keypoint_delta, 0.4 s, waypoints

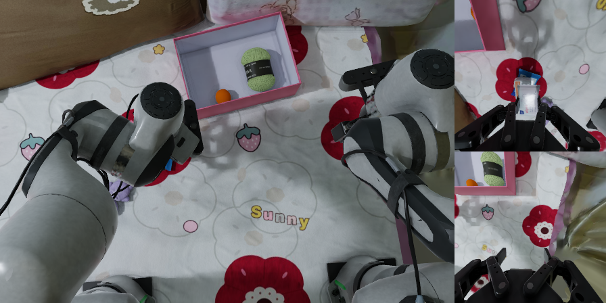R 294 911 250, 0 100 1, 97 0 25, 89. L -180 1001 234, -20 98 -1, 20 3 -98, 42. Camera 1111, 0 97 22, 100 0 0

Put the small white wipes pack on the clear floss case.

R500501503495499496504500498 L482498518495499520505501480
